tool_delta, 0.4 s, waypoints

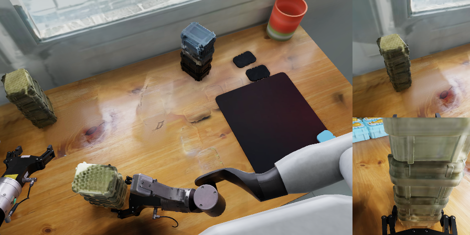R -152 781 170, -92 38 13, 14 0 99, 69. L -361 675 261, -5 57 82, 100 1 5, 71. Camera 799, 0 88 47, 100 0 0

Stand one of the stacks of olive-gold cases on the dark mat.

R504501509501500500460
